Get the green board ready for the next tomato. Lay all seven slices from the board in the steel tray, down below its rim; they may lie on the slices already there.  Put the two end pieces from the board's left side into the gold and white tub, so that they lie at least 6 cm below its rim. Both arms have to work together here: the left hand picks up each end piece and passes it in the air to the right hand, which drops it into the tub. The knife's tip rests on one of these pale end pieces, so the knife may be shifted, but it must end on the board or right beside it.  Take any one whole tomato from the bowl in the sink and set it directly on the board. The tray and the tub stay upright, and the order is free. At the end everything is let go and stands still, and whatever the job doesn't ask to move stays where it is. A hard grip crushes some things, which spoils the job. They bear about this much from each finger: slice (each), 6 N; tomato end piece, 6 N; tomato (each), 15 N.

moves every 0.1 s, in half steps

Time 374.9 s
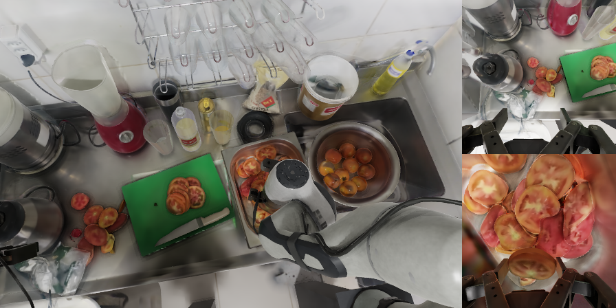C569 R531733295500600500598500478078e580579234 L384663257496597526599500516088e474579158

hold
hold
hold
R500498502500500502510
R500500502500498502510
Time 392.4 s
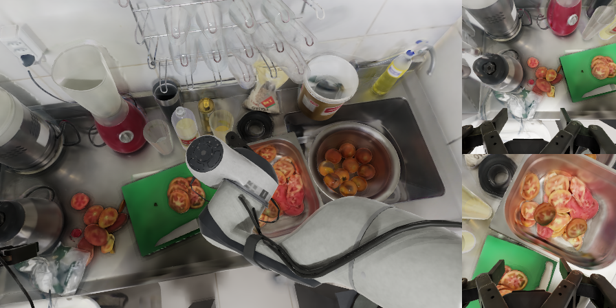C569 R499705307513598512568500427088e573582232 L384662257496597526599500516088e474579158

R324554461514474478500
R321566465514474478500
R327576468514476478500
R329584468514478480500
R350580474511482484500
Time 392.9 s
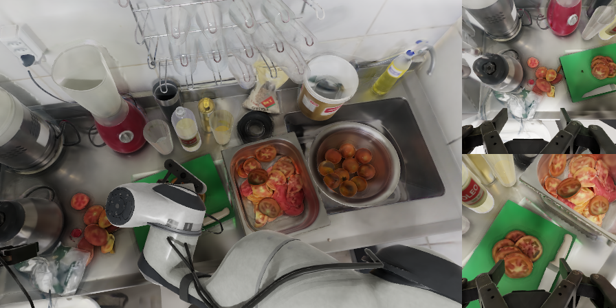C569 R467714295523594525579496439088e550598229 L384662257496597526599500516088e474579158

R369574481510484488500
R414554495506490491500
R448536505503494496500
R474520510
R488510510
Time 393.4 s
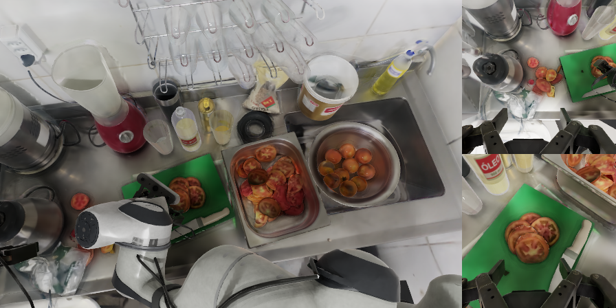C569 R454721293526592530582495443088e539612229 L384662257496597526599500516088e474579158

R492506509
R495508507
R495512503
R494514499
R494512497
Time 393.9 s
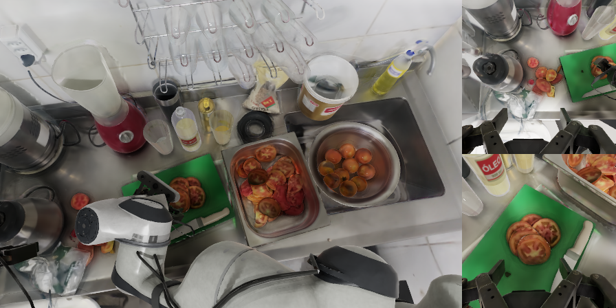C569 R454721294526592529582495443088e539612230 L384662257496597526599500516088e474579158

R496508497
R496502499
hold
hold
hold
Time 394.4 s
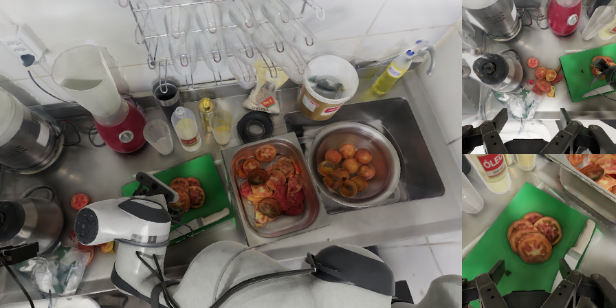C569 R453722294526592529582495444088e539614230 L384662257496597526599500516088e474579158

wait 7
R509520506
R514542513500500498500
R521562520
R520578524
R518584527
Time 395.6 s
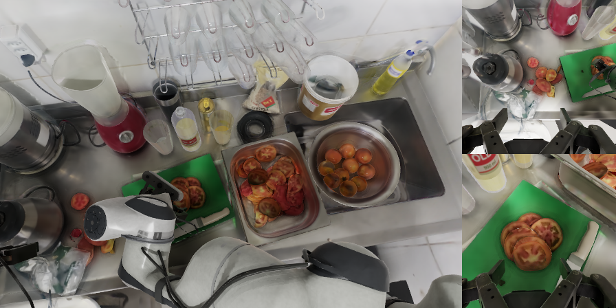C569 R456729296528592528582493443088e538616231 L384662257496597526599500516088e474579158

R518582527502500500500
R511558520
R504532513
R495512507
R491500505
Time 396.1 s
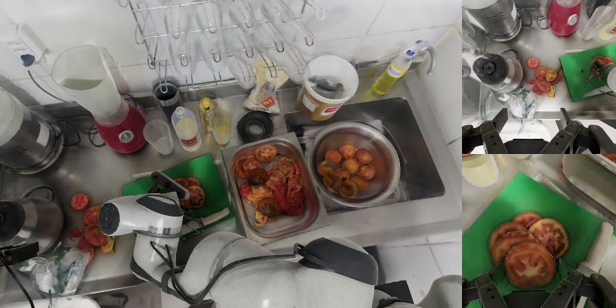C569 R459738298529591528582492443088e536620233 L384662257496597526599500516088e474579158

R491498505
R491498505
R493500503
R497500504
hold
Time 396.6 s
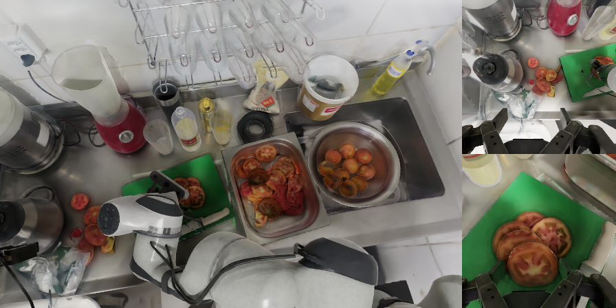C569 R457738299528592529582493443088e536620233 L384662257496597526599500516088e474579158

hold
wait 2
R502500500502500500492
R502500500502500500492
R502500498502500500492
R502502498
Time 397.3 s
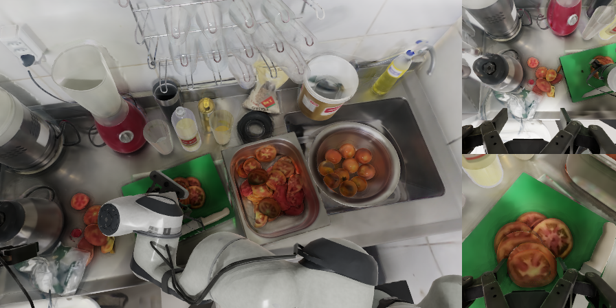C569 R457738299527592529582494444080e536620233 L384662257496597526599500516088e474579158

R503502496
R503502496
R502500498
R502500498
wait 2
R504474499
R507450497
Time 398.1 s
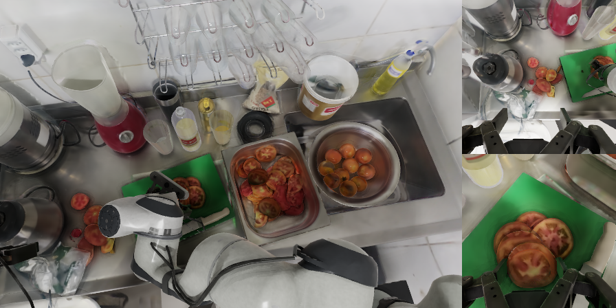C569 R457738299527591530582494444080e537619233 L384662257496597526599500516088e474579158

R521422498
R535400496
R575384491
R608374486
R645380483
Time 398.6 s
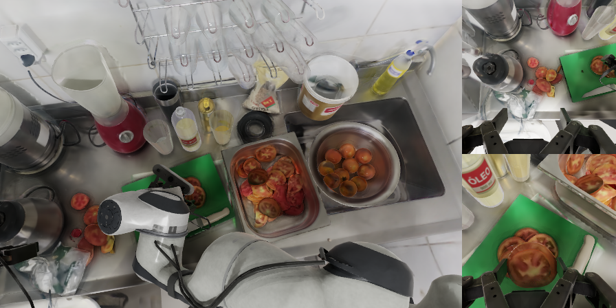C569 R465723301527591531582495442080e544607231 L384662257496597526599500516088e474579158

R666386478492498499500
R679412472482498511500
R686434469474496522500
R692456468469496529500
R695470465464496532500
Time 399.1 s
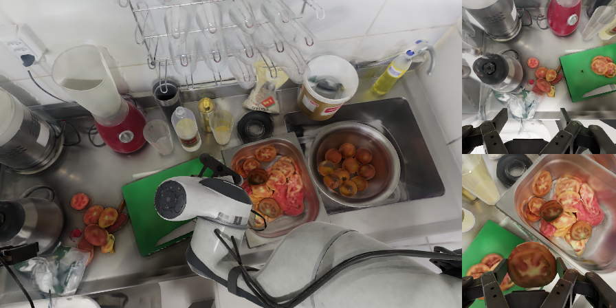C569 R492711300523594525582495442080e565585229 L384662257496597526599500516088e474579158

R689480462461498536500
R681484462461498538500
R650508467468498533500
R620532474475500528500
R574564480484500522500
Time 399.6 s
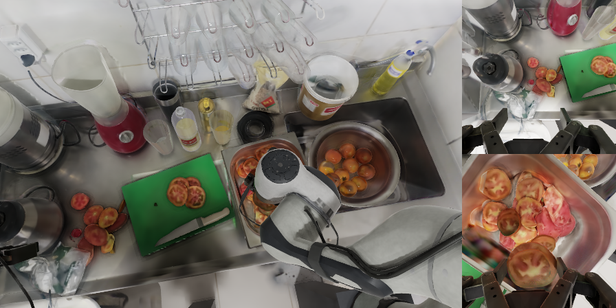C569 R529715295505600503582497443080e591575228 L384662257496597526599500516088e474579158

R539588488492498513500
R512596500497498508500
R498600510
R491574519
R484546520
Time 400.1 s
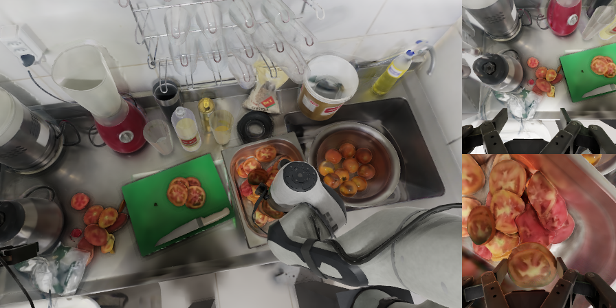C569 R535731292502600500582499443080e585577231 L384663257496597526599500516088e474579158

R480518519
R474500520
R474492520499498506500
R479494517
R490500510
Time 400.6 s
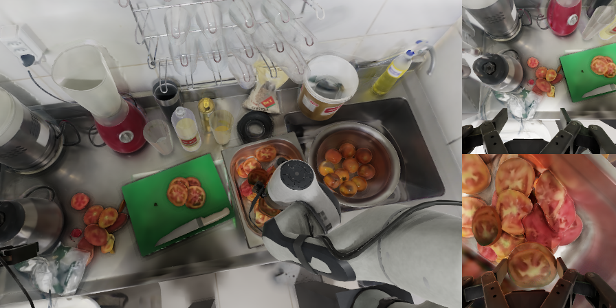C569 R532731295500600501582501443080e582578233 L384663257496597526599500516088e474579158

R497504504
R502506498
R503506496
R501502496
hold
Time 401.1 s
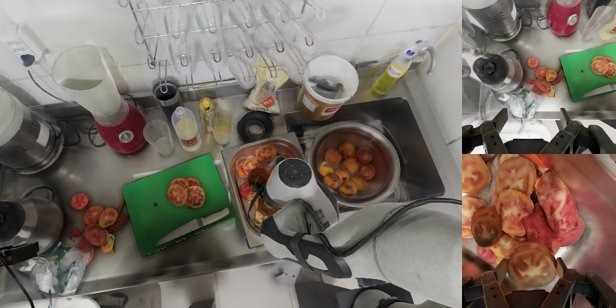C569 R533732295500600500582500443080e581579233 L384663257496597526599500516088e474579158

hold
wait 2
R500498498500500500508
R500498498500500500508
R500498498500500500508
hold
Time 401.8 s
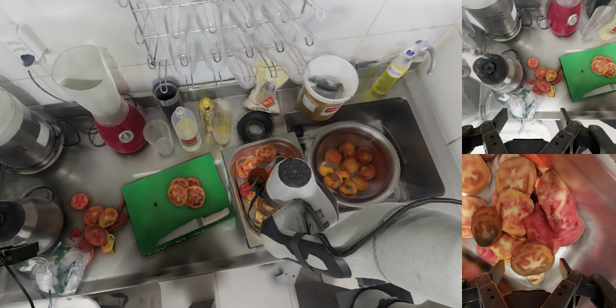C569 R532732295500600500583500444088e581578233 L384663257496597526599500516088e474579158

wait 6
R498470500502502500500
R496442499502502498500
R486398498505504495500
R476360498507504493500
R439358500510506492500
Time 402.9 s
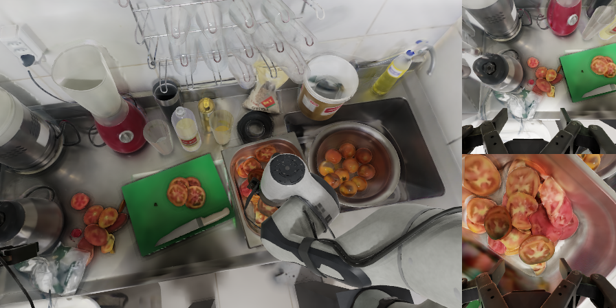C569 R530723295504600501582497443088e586576230 L384663257496597526599500516088e474579158

R406374504514508490500
R374422513517508487500
R351470519517508483500
R337506527518508479500
R331530538519508475500
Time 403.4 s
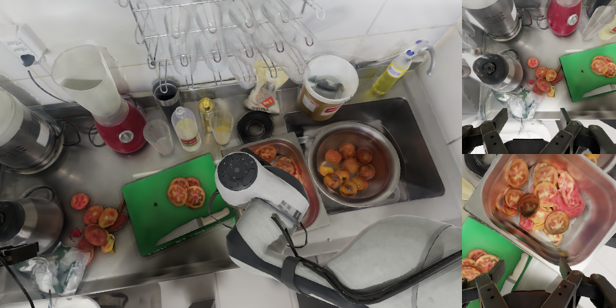C569 R505704292508599506579497439088e584577227 L384663257496597526599500516088e474579158

R327548547519508475500
R327554551521508475500
R327560551520508477500
R327564549518508477500
R332570546518508479500e345662540
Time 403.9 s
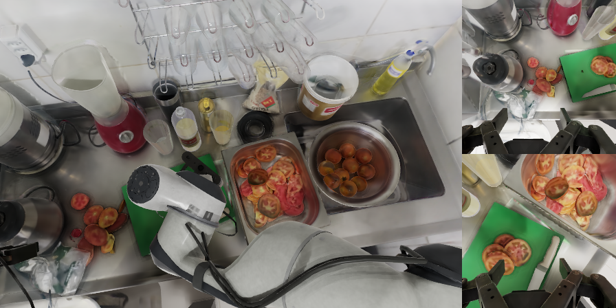C569 R475710295521597513576493435088e556593230 L384663257496597526599500516088e474579158

R336578545518508481500e355684542
R359576542517506485500
R380570546515506486500
R421552545512504492500
R454534543509504495500
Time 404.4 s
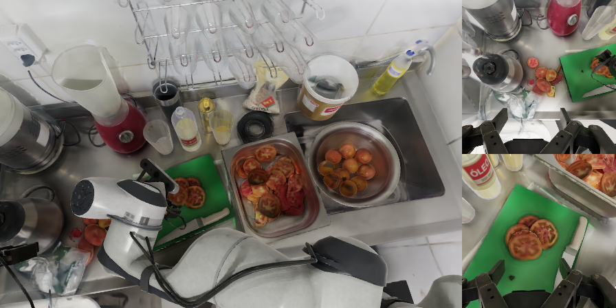C569 R453719297529594518574490433088e538617234 L384663257496597526599500516088e474579158

R479520537508504499500
R495510530506504499500
R500506524504504499500
R501508518504504499500
R501512518
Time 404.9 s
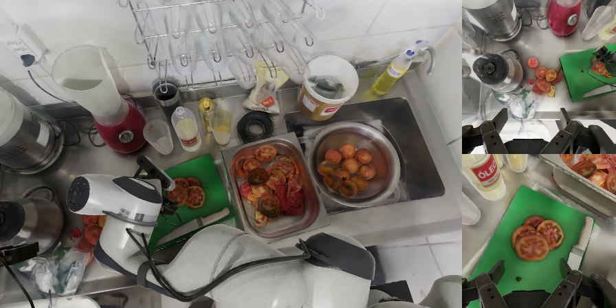C569 R451720299529594519573491432088e536622236 L384663257496597526599500516088e474579158

R500514512
R499512508
R498506502
hold
R498496498
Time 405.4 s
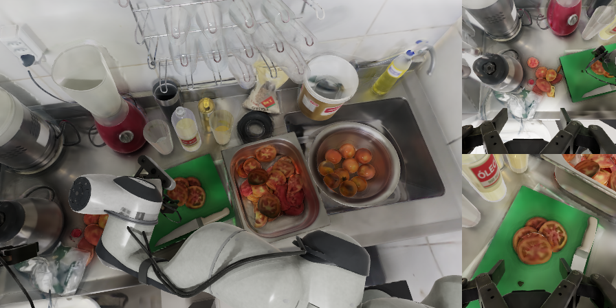C569 R451722301530593520573492432088e535624237 L384663257496597526599500516088e474579158

R500494500
R502496500
R502498498
R504498499
R504498499
R504498499
R504498499
R504498499
R504498499
R504498499
R504498499
R502498498
R502496498
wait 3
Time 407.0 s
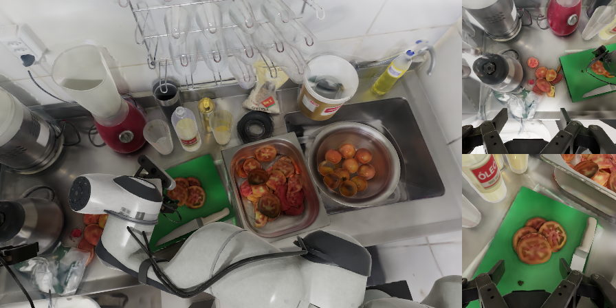C569 R451722301530593520572492432088e536624237 L384663257496597526599500516088e474579158

hold
hold
hold
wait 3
R507522507
R512544512
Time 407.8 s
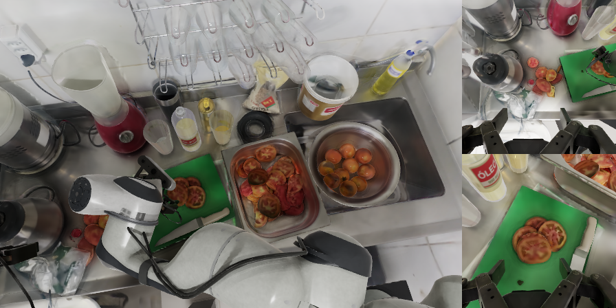C569 R451722301530593520573492432088e536624236 L384663257496597526599500516088e474579158

R519564518500500498500
R523576520
R521582522
R518586523500500498500
R511564520
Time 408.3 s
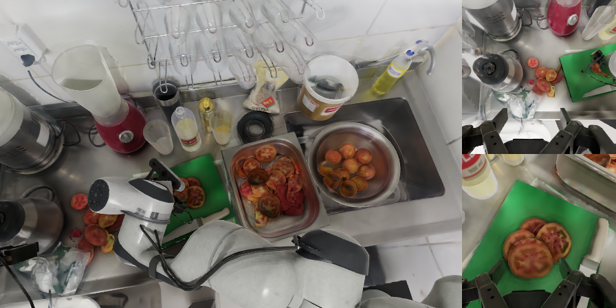C569 R456734303531593520573491432088e535625237 L384663257496597526599500516088e474579158

R503540517
R496520511
R492508509
R490506508
R491506507
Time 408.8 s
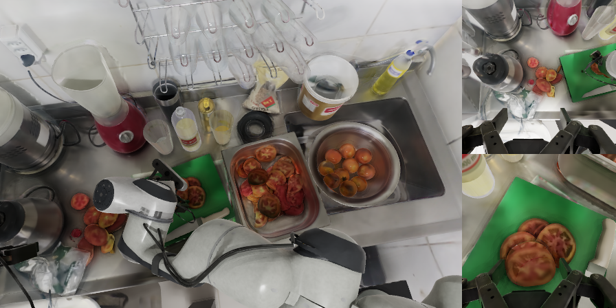C569 R457737304531593520573491432088e535627238 L384663257496597526599500516088e474579158

R493508505
R495508503
R498506500
hold
hold
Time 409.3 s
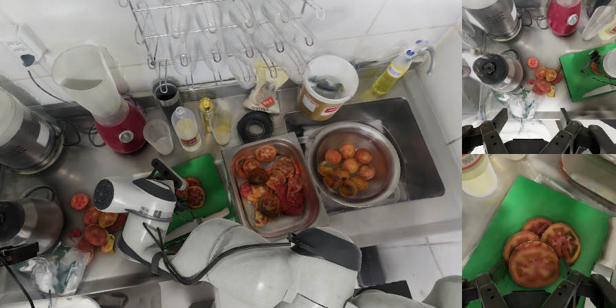C569 R456739305531593521573491432088e534629238 L384663257496597526599500516088e474579158

R503496496
R503494496
R505496497
R503498496
R503498496
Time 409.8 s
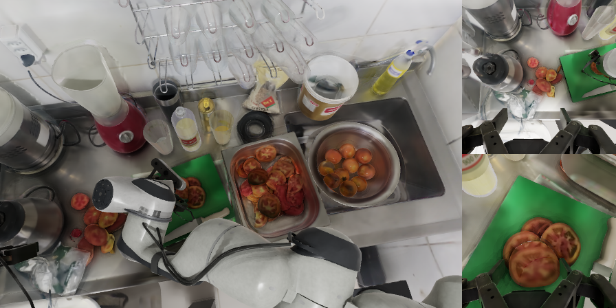C569 R456738305531593521573491432088e534629238 L384663257496597526599500516088e474579158

R503498496
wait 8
R502498498500500500491
R502498498500500500491
R502498498500500500491
hold
hold
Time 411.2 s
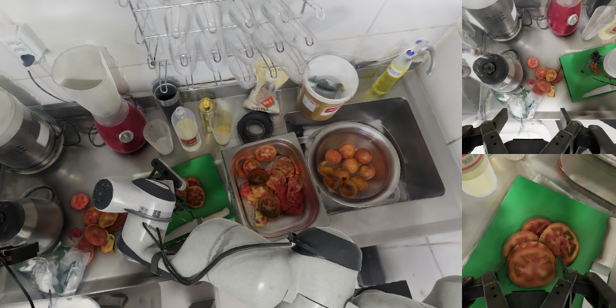C569 R456738305531593520573491432079e534629238 L384663257496597526599500516088e474579158

hold
hold
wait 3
R500476502
R502452502
R513428504
